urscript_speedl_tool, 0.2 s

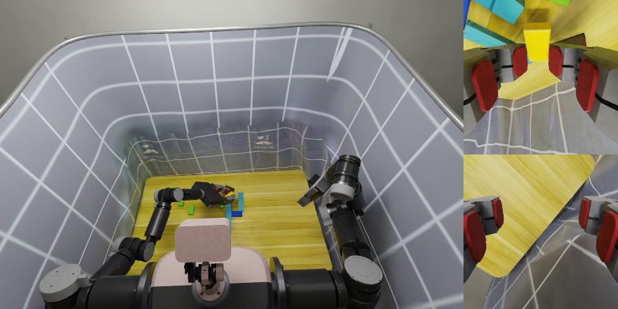R 332 957 555, 0 95 30, 73 -21 65, 105. L -35 1179 685, 51 74 43, -62 -3 79, 28. Camera 1226, -2 77 64, 100 2 0

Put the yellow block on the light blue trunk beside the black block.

speedl(in_tool([0.000, 0.000, 0.000, 0.00, 0.00, 0.00]), a=5) # right
rq_move(0) # right
speedl(in_tool([0.024, 0.003, 0.030, 0.00, 0.00, -0.01]), a=5) # left
rq_move(189) # left
